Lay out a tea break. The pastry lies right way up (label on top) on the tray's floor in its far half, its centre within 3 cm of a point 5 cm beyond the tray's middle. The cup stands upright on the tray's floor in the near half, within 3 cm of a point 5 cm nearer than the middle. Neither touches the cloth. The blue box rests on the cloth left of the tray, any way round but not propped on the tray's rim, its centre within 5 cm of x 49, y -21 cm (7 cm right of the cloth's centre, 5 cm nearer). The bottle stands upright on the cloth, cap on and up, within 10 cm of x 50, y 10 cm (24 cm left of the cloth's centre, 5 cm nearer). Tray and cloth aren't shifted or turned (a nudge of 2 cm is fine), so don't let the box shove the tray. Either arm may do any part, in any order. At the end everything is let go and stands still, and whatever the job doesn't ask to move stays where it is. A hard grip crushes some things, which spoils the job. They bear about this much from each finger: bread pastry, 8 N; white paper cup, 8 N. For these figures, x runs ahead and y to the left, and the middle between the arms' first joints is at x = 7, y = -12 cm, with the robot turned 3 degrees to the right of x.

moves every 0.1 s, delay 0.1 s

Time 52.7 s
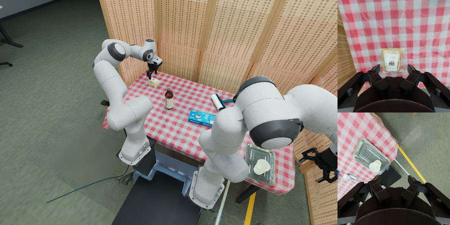C549 R656697327474596490534499406085e561589330 L460737560500600500449501414085e410630461

L502508507
L502504504
L502501503
L500498501
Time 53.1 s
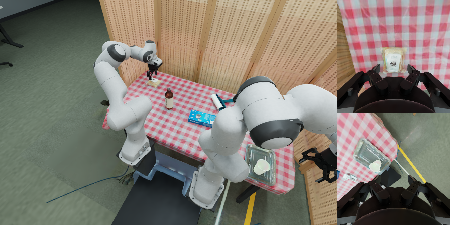C549 R656697327474596490534499406085e561589330 L460740562501600500451501413085e410633462

L499497500
L499497499
L499498498
L498498498
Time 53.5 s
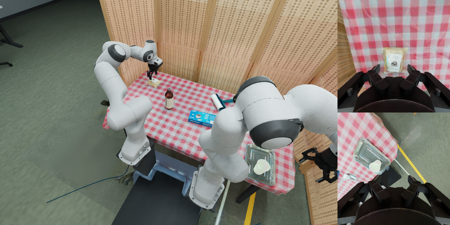C549 R656697327474596490534499406085e561589330 L460739563501600501451501413085e410633463

L498499498
L498499498
L498499498
L498499498
L499510498
L499521498
L500534498
L502544499
L505544501500501498500
L507541503501501497500
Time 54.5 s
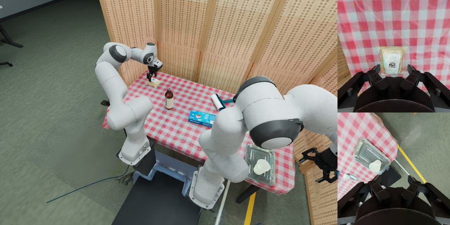C549 R656697327474596490534499406085e561589330 L459747561498600499450498413085e411635464

L507529505501500497500
L505518507502499497500
L504510508502499497500
L504506509502499498500
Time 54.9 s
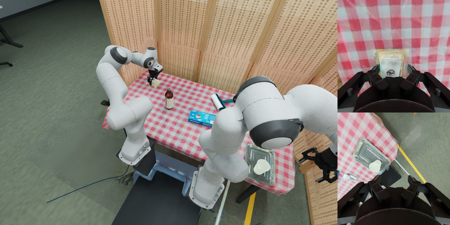C549 R656697327474596490534499406085e561589330 L460753560499600499449498414085e410639466

L503506509502499498479
L504506508502499498479
L504507506501499498483
L503506504501499499492
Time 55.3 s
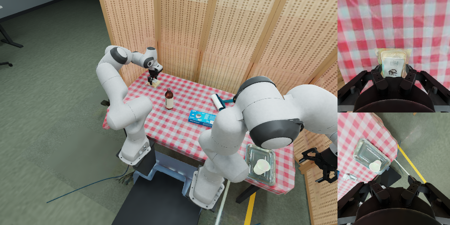C549 R656697327474596490534499406085e561589330 L460753562500600500450500414064e411639466

L502506502
L501506501
L501504500
L501503500
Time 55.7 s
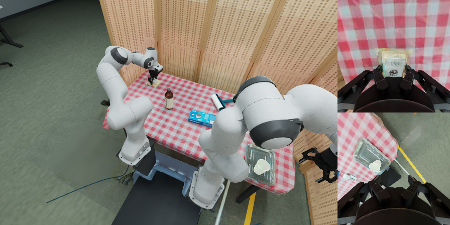C549 R656697327474596490534499406085e561589330 L460754562500600501450501413064e411640467

L501502500
hold
hold
L501492500
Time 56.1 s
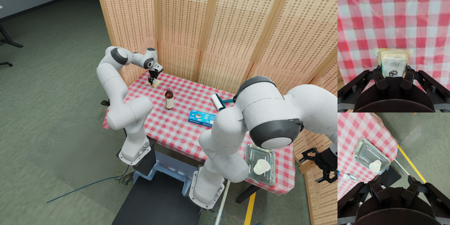C549 R656697327474596490534499406085e561589330 L460755562500600501450501413064e411640467

L500485500
L500474499
L499464499
L499456498
L496450494
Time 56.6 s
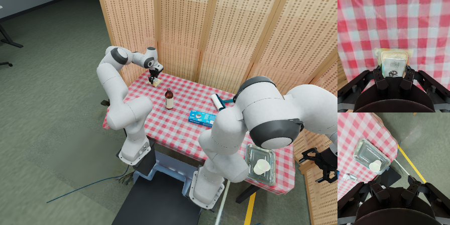C549 R656697327474596490534499406085e561589330 L462752564501600503450503413064e411639466

L494457491
L492467488497500501500
L493477486496501501500
L494484485496501500500
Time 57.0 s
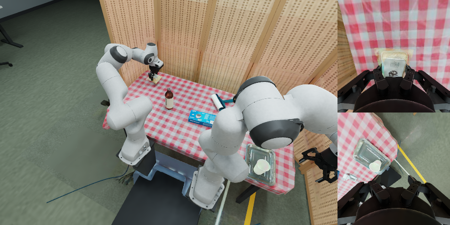C549 R656697327474596490534499406085e561589330 L462744566500600504451504413064e411637465

L495486485496501500500
L495486485496501500500
L495486487497502500500
L496489490
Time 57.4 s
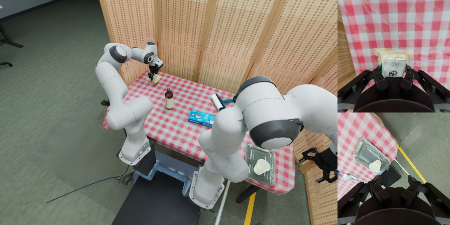C549 R656697327474596490534499406085e561589330 L461743564501600501451502413064e411635464

L498493493
L499497496
L501501498
L501502500
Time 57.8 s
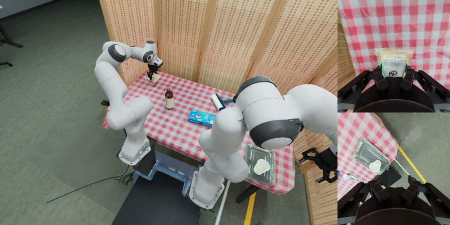C549 R656697327474596490534499406085e561589330 L460740562500600501450501414064e410633463

L501502502
L500502503
L500501503
L500501503
L500501503
L501501503
L501501503
L501501503
L512500494500502500500
L524499484500504500500
L535498475500506500500
